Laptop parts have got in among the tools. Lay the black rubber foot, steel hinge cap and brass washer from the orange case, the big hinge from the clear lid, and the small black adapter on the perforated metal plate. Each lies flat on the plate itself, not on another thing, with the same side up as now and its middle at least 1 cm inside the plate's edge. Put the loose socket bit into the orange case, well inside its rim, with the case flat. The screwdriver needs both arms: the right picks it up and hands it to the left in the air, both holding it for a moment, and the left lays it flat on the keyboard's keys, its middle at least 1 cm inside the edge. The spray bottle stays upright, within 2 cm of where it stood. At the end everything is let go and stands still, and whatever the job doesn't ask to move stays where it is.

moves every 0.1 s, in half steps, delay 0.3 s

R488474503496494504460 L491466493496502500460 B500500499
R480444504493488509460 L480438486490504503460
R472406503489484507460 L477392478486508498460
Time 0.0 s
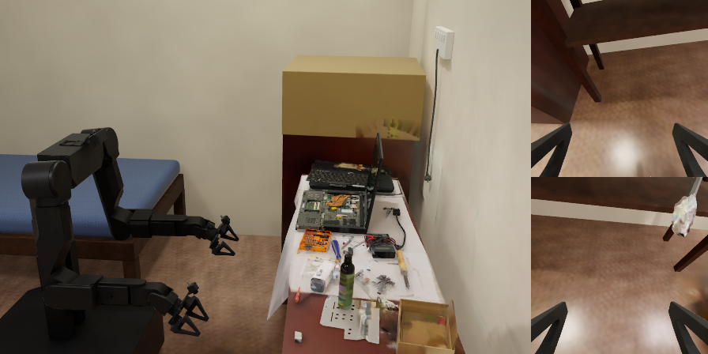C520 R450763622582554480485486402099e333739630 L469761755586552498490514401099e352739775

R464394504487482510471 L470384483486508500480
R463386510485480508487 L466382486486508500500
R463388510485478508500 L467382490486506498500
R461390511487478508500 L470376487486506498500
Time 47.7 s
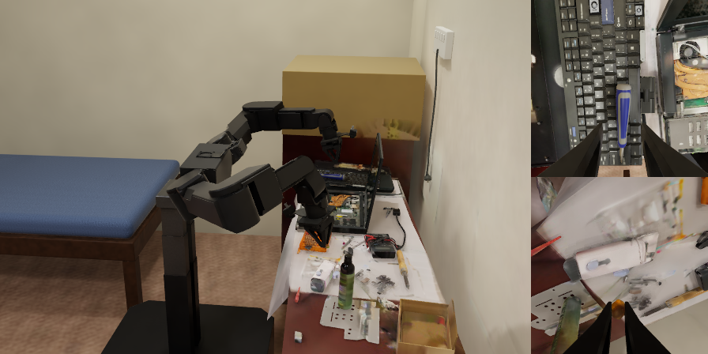C520 R540676592524597504555483582012e478617544 L568673770528596496473504404037e484629807

R491492419500492496490
R496494444
R506490443500498496490e465534480
R513486436500488496490e467542480
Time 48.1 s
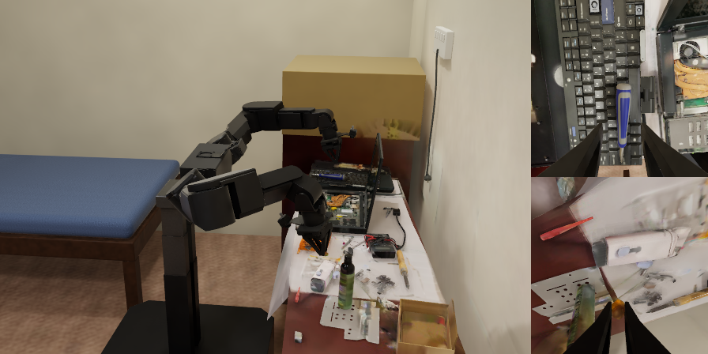C520 R538676579525597504543485589012e465615541 L568673770528596496474504404037e484629807

R511498422506492499490
R509500437
R515494442502500502490
R523490435500490502490e497526492
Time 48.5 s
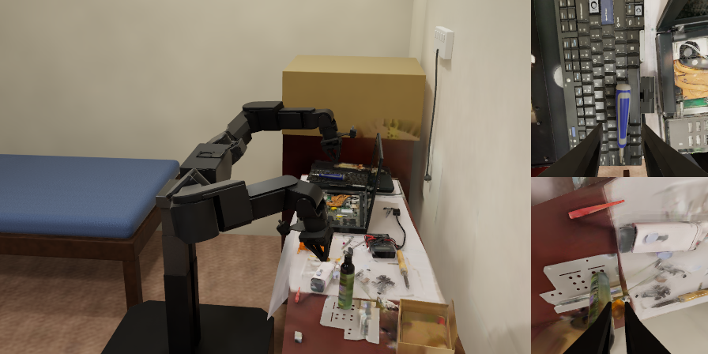C520 R538675568526596506535485593012e457620537 L569673770528596496473504404037e484629807

R530492412500496502490e501530490
R519500439
R523492439500500500490
R529490434500490502490
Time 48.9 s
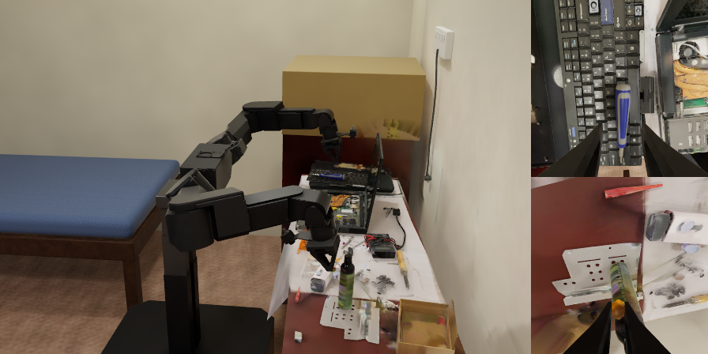C520 R541675557522597508527486595012e456624536 L569673770528596496473504404037e484629807

R537494415498494504490
R529492440
R525516455498500500490
R520538463498494500490
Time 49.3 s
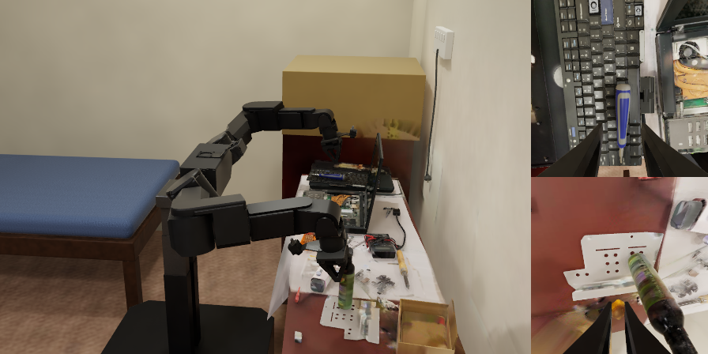C520 R545676546519598512521485597012e457626535 L569673770528596496473504404037e484629807

R516546462500498504490
R513530470e522516499
R510522485e514516498
R509520495
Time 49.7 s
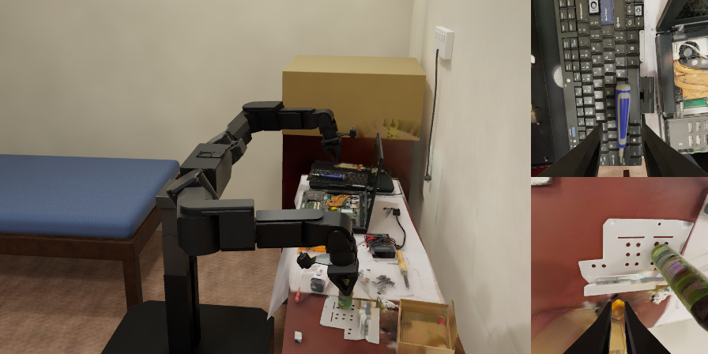C520 R549681538517598511517486597012e462626536 L569673770528596496473504404037e484629807

R506514495
R504514496
R502512496
R502512498
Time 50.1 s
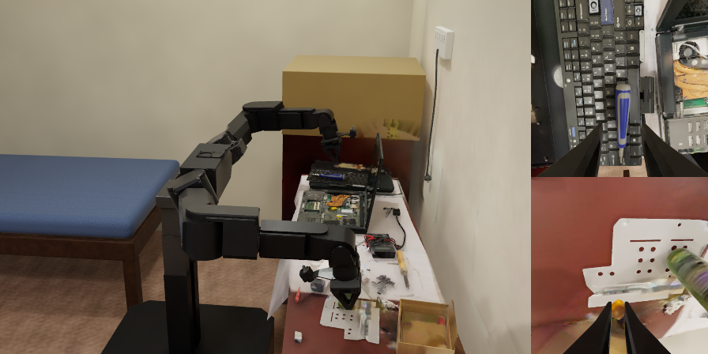C520 R550688535515598512518485597012e464629536 L569673770528596496473504404037e484629807

R502510498
R502510500
R502508500
hold
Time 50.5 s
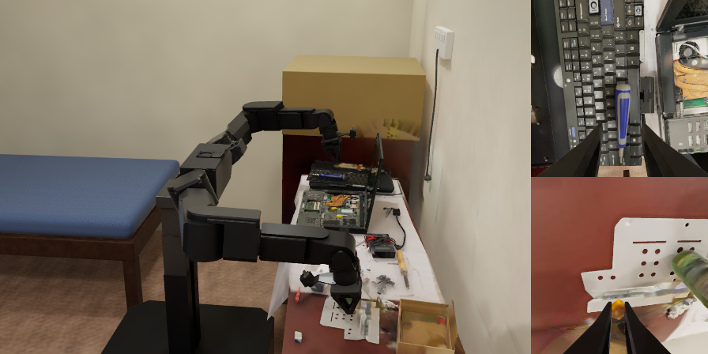C520 R550691535516598512518485597012e465630536 L569673770528596496473504404037e484629807

hold
R502496500
hold
hold
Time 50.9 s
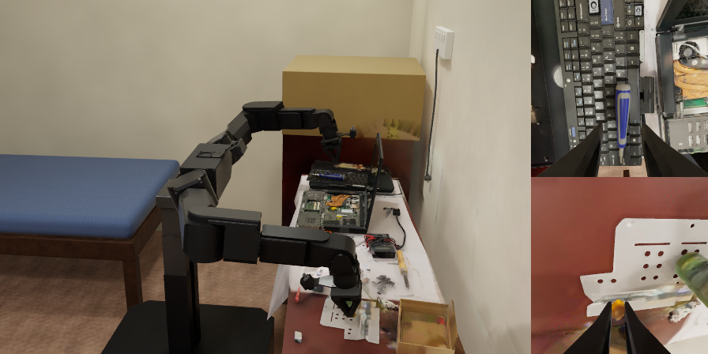C520 R551692535516598512518485597012e465630536 L569673770528596496473504404037e484629807

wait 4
R500512504498498500490
R499524510
R496530515
R493524513
R495520513
R499518510
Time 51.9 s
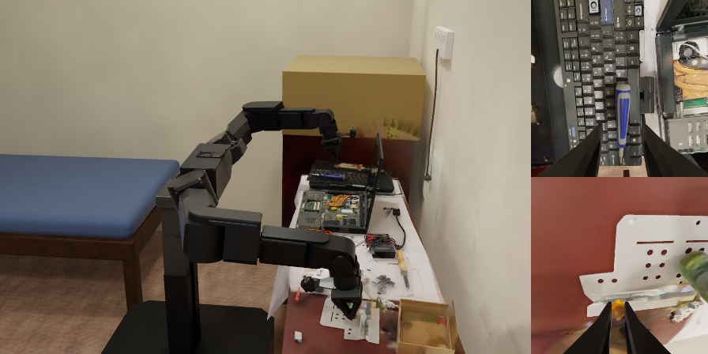C520 R551694535518598511518486597012e466630536 L569673770528596496473504404037e484629807

R495522511e504516498
R495520509e502516496
R499516508
R498512504
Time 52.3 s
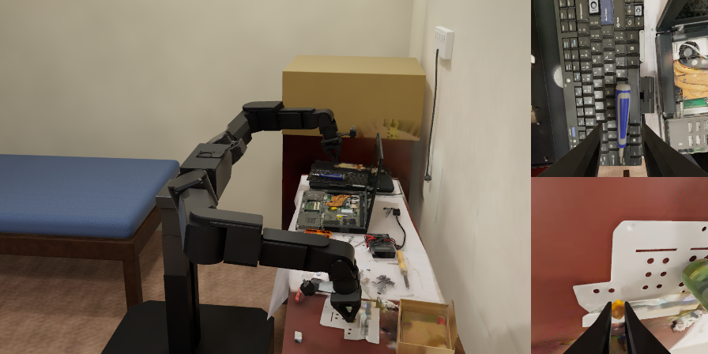C520 R551698536517598511518486597012e466631536 L569673770528596496473504404037e484629807

R496512502
R496508502
R496504502
R496504502
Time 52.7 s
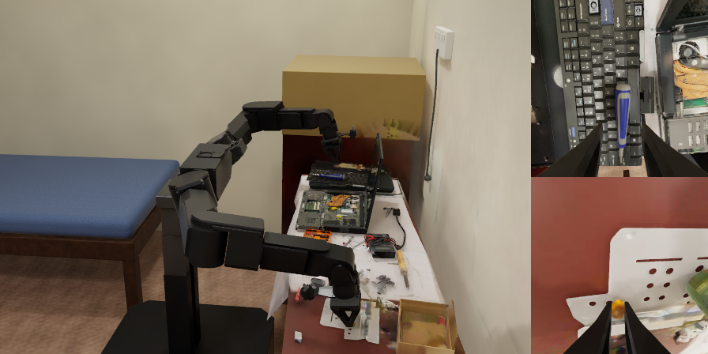C520 R551701537516598511518486597012e467633535 L569673770528596496473504404037e484629807

R496504502
R496504502
hold
hold
hold
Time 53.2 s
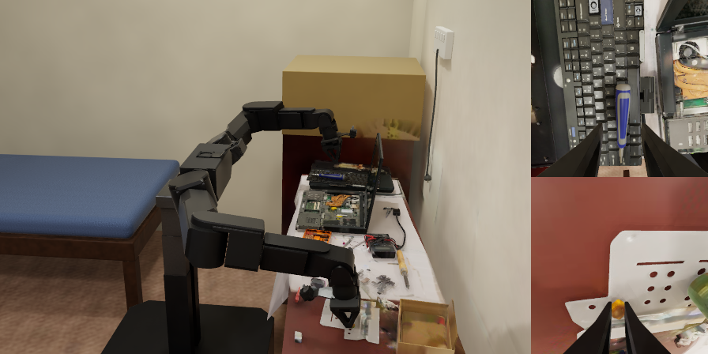C520 R551701537516598511517486598012e467633535 L569673770528596496473504404037e484629807

hold
hold
R500500500500500502514
R500500500500500502514
R502500500500500500512
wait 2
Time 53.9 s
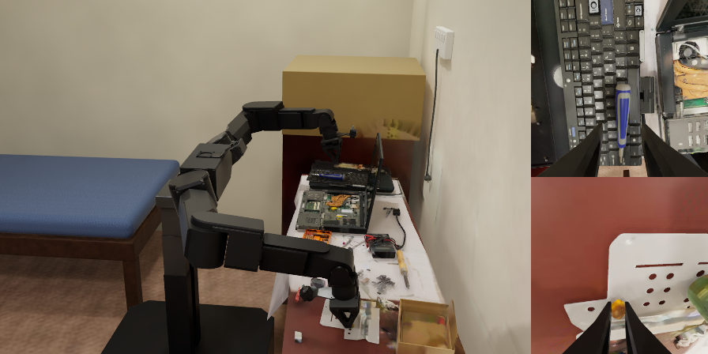C520 R550702538516598511517486597018e467633535 L569673770528596496473504404037e484629807

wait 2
R498488498
R496476498
R500446498
R504422496
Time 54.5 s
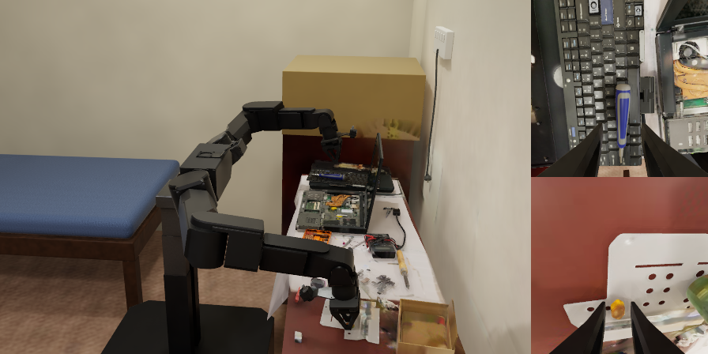C520 R550702538515598511517486597024e467633535 L569673770528596496473504404037e484629807

R506390497499502492500
R500376498499502494500
R482400518499500490500
R465434532496500486500
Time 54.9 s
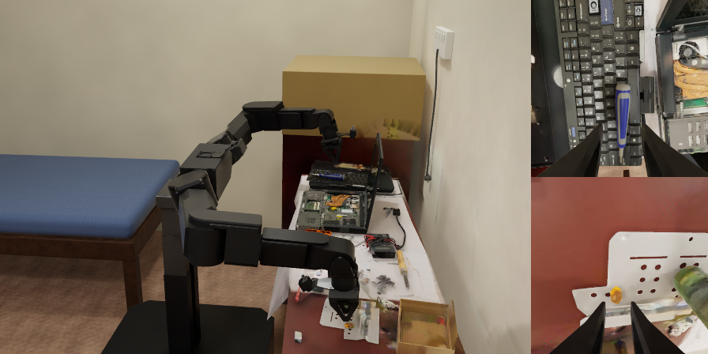C520 R549693537512599511518487597024e465632535 L569673770528596496473504404037e484629807

R445460545497494490500
R448472554497494490500
R455482564497494490500
R454488570497494490500
